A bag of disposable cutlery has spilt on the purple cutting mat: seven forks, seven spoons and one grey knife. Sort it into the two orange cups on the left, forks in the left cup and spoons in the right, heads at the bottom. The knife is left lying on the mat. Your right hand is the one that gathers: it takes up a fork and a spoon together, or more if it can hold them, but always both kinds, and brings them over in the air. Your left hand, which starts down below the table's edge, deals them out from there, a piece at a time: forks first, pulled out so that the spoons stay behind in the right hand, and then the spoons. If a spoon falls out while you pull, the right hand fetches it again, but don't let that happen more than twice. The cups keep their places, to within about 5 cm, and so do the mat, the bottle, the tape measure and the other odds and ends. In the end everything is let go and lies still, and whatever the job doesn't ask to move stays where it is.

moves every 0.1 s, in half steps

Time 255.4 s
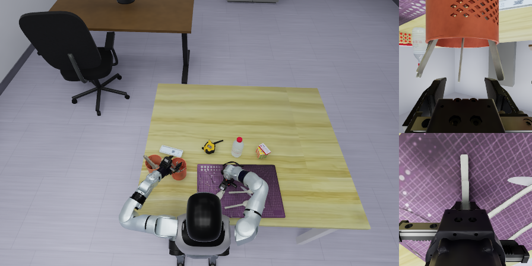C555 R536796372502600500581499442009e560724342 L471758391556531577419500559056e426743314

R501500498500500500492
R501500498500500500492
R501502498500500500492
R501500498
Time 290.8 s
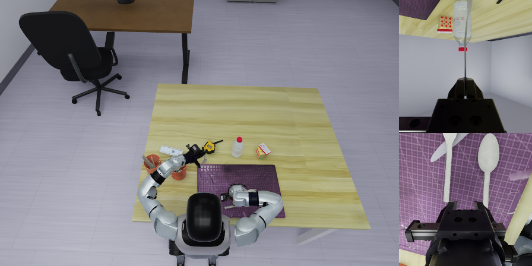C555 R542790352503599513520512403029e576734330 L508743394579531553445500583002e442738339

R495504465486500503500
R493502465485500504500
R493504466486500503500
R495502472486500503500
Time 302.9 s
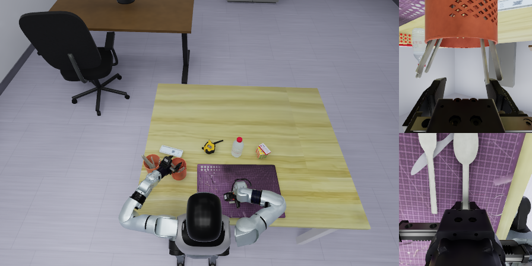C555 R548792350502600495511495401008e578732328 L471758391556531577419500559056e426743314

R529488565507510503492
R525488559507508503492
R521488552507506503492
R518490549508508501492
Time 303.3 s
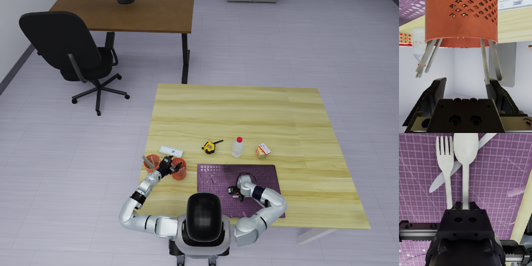C555 R553793356501600494506494400008e579731328 L471758391556531577419500559056e426743314

R513488545510506502492
R509488541510504502492
R508486538510502502492
R505486535508502501492
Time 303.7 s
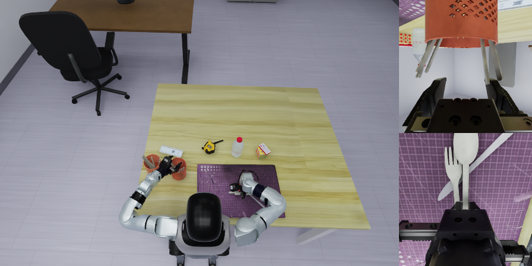C555 R556793360501600494503494400008e578732328 L471758391556531577419500559056e426743314

R498492530510500502492
R496498524510500502492
R497502523510500502492
R498500521508500501492
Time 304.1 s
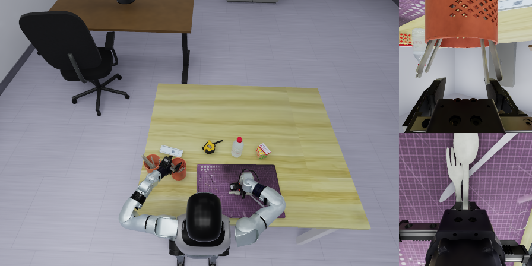C555 R556794360501600494503494400008e578732329 L471758391556531577419500559056e426743314

R498494521509500499492
R498492519509500499492
R498492519511500500492
R498492519510500502492
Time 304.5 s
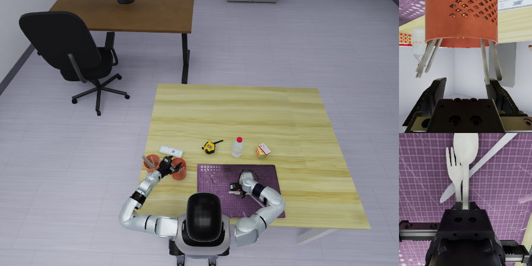C555 R556795361501600494502494400008e578733329 L471758391556531577419500559056e426743314

R498492519508500501492
R499492517508500501492
R499492513
R497494507
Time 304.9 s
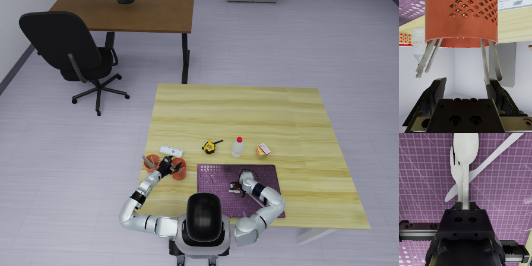C555 R555794362500600498503498400008e578732329 L471758391556531577419500559056e426743314

R498496504
R499496502
hold
hold
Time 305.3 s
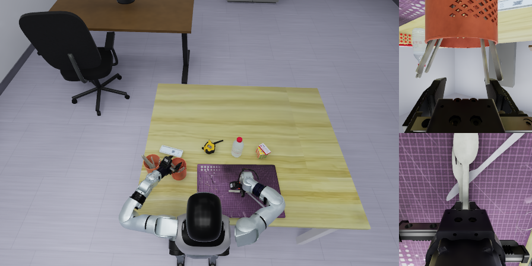C555 R555794363500600498503498400008e578732329 L471758391556531577419500559056e426743314

hold
hold
R500500500500500500517
R500500500500500500517
R500500500500500500513
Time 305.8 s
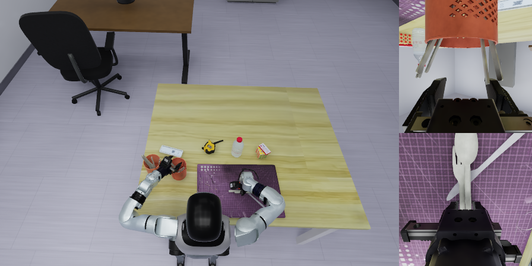C555 R555794363500600499503499400023e578732329 L471758391556531577419500559056e426743314

hold
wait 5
R501506498
R502512496
R501516494
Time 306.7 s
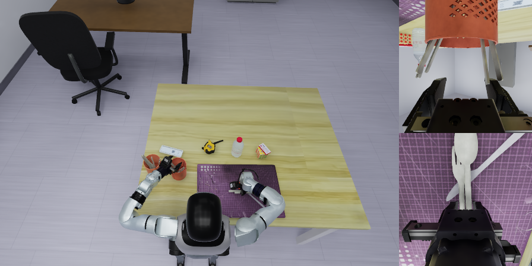C555 R555794363500600499503499400024e578732329 L471758391556531577419500559056e426743314

R501516494
R500512496
R500508496
R500506496
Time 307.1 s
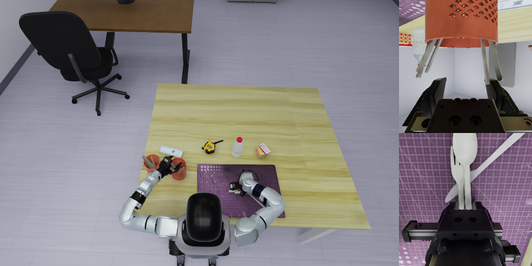C555 R555795363500600499502499400024e578733329 L471758391556531577419500559056e426743314

R500506496
R502506496
R502506496
R501504498
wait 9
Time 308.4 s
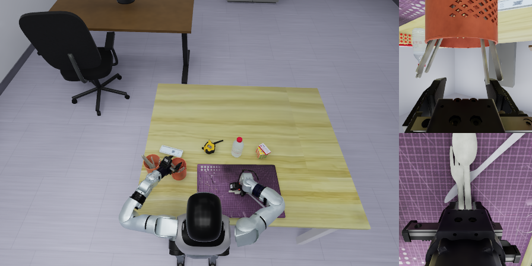C555 R555796362500600499503499400024e578733329 L471758391556531577419500559056e426743314

R499502497498500499475
R499502497498500499475
R499502491496500500488
R499502491496500500491
